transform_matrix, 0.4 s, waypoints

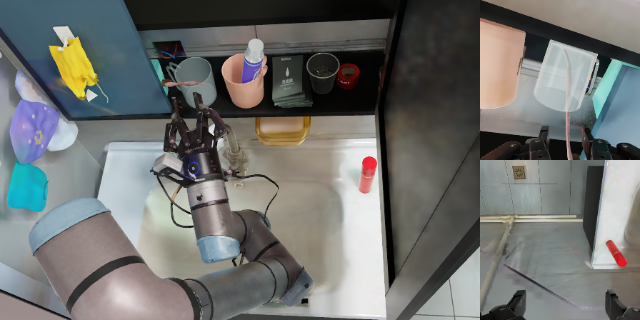R 371 -367 427, 50 0 -87, 2 100 1, 88. L 546 241 421, 92 25 31, -16 95 -28, 40. Camera -1 -8 1181, 47 15 -87, 7 -99 -13
right matrix: -0.868 0.019 0.496 0.371 0.020 1.000 -0.004 -0.367 -0.496 0.007 -0.868 0.427; gripper: 0.088
left matrix: 0.360 -0.164 0.918 0.546 -0.206 0.946 0.250 0.241 -0.910 -0.279 0.307 0.421; gripper: 0.040

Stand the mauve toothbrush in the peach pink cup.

left matrix: 0.368 -0.166 0.915 0.550 -0.212 0.943 0.256 0.247 -0.905 -0.288 0.312 0.424; gripper: 0.039
